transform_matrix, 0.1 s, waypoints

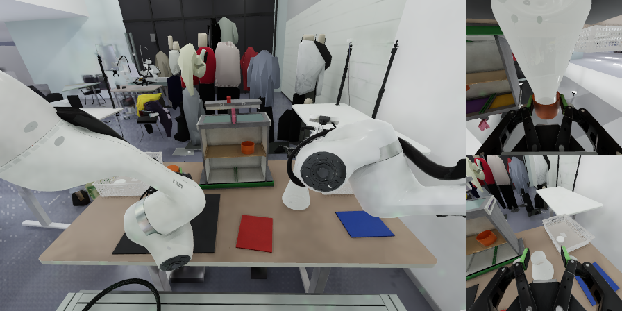R 481 -271 240, 90 -28 -35, -30 -95 0, 68. L 490 215 164, 95 31 8, -31 95 0, 57. Camera -102 -43 547, 88 4 -47, 3 -100 -4
right matrix: 0.329 -0.299 0.896 0.481 -0.106 -0.954 -0.279 -0.271 0.938 -0.003 -0.346 0.240; gripper: 0.068
left matrix: 0.076 -0.308 0.948 0.490 0.022 0.951 0.307 0.215 -0.997 -0.003 0.079 0.164; gripper: 0.057

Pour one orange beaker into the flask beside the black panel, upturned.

right matrix: 0.333 -0.300 0.894 0.481 -0.102 -0.954 -0.282 -0.270 0.937 0.003 -0.349 0.240
left matrix: 0.080 -0.307 0.948 0.490 0.020 0.952 0.306 0.214 -0.997 -0.005 0.082 0.164; gripper: 0.017
